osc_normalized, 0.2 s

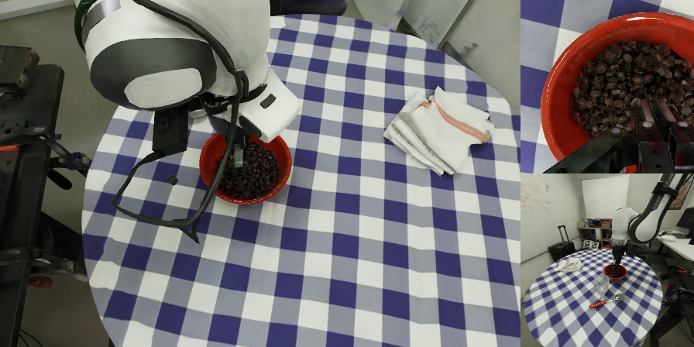R 520 24 71, 1 1 -100, 5 100 1, 7. Camera 510 -260 577, 7 43 -90, 99 -13 2

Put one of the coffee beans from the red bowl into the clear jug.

[-0.003, 0.002, 0.001, 0.000, 0.000, 0.000, 1.00]
